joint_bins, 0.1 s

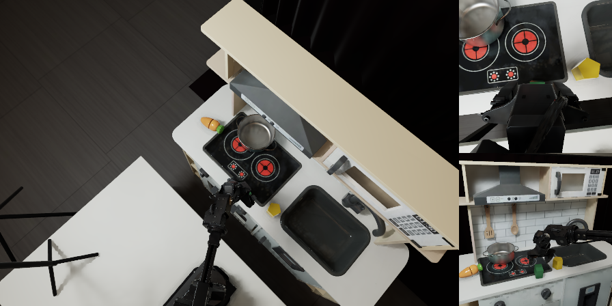R joints 29 -15 27 -20 56 48, 275 98 73, 48 -7 -87, -19 -98 -3, 51. Camera 113 12 993, 23 20 -95, 65 -76 -1

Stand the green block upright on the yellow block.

128 129 131 127 124 129 255
